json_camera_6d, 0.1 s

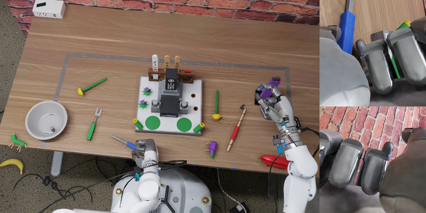R 334 -48 1140, -86 -51 -4, -37 67 -65, 22, tips -23 -148 238, -20 -175 238, -2 -142 143, 18 -144 136, 36 -150 126. L -97 169 1373, -75 -22 63, 50 -81 30, 29, tips -46 144 231, -45 179 231, -14 143 136, 7 145 130, 26 152 122. Camera 1352, 0 -38 -92
{"right": {"position": [0.334, -0.048, 1.140], "rotation": [-0.359, 0.538, 0.763, -0.366, 0.671, -0.645], "gripper": 0.022, "thumb": [-0.023, -0.148, 0.238], "index": [-0.020, -0.175, 0.238], "middle": [-0.002, -0.142, 0.143], "ring": [0.018, -0.144, 0.136], "little": [0.036, -0.150, 0.126]}, "left": {"position": [-0.097, 0.169, 1.373], "rotation": [-0.441, -0.538, -0.718, 0.497, -0.813, 0.304], "gripper": 0.029, "thumb": [-0.046, 0.144, 0.231], "index": [-0.045, 0.179, 0.231], "middle": [-0.014, 0.143, 0.136], "ring": [0.007, 0.145, 0.130], "little": [0.026, 0.152, 0.122]}}

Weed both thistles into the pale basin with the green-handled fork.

{"right": {"position": [0.334, -0.048, 1.140], "rotation": [-0.358, 0.538, 0.763, -0.365, 0.672, -0.645], "gripper": 0.024, "thumb": [-0.023, -0.148, 0.238], "index": [-0.020, -0.175, 0.238], "middle": [-0.002, -0.142, 0.143], "ring": [0.018, -0.144, 0.136], "little": [0.036, -0.150, 0.126]}, "left": {"position": [-0.083, 0.170, 1.355], "rotation": [-0.443, -0.535, -0.719, 0.495, -0.815, 0.301], "gripper": 0.031, "thumb": [-0.046, 0.144, 0.231], "index": [-0.045, 0.179, 0.231], "middle": [-0.014, 0.143, 0.136], "ring": [0.007, 0.145, 0.130], "little": [0.026, 0.152, 0.122]}}
